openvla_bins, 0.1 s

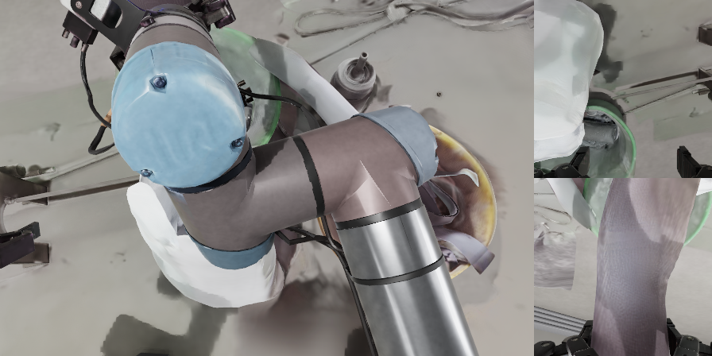R -126 -208 427, -25 -58 77, -89 45 5, 70. L -409 77 513, 2 -23 97, -100 -5 1, 88. Camera 1120, -3 -24 -97

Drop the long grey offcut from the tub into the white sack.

117 131 136 129 127 126 88 128 128 128 128 128 128 255
